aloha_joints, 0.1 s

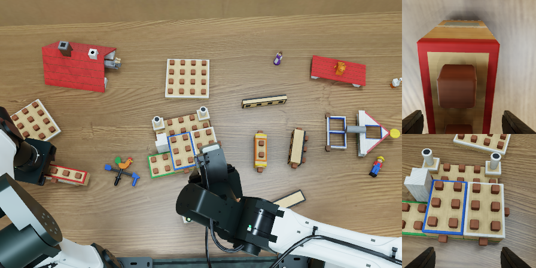R joints 69 77 50 -28 37 41, 216 16 169, 72 20 -66, 27 -96 0, 46. L joints 35 102 65 -54 0 -43, 253 422 57, 0 0 -100, 97 -22 0, 52. Camera 34 36 906, 34 -1 -94, -3 -100 0
[0.603, 1.773, 1.139, -0.942, 0.003, -0.748, 0.57, 1.207, 1.341, 0.870, -0.482, 0.649, 0.709, 0.50]

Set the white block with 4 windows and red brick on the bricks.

[0.610, 1.781, 1.126, -0.924, 0.003, -0.749, 0.58, 1.207, 1.341, 0.870, -0.482, 0.649, 0.709, 0.50]
